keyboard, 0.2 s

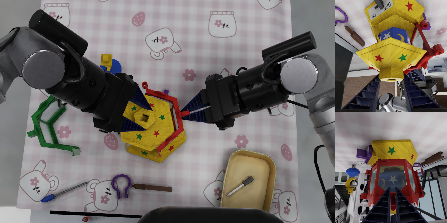R 37 855 177, -75 64 -15, 20 0 -98, 11. L -50 802 158, 57 79 -21, 33 1 94, 42. Camera 968, 0 98 21, 100 0 0

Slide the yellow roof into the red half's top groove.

R> x11 L> d4 f1 w1 x42
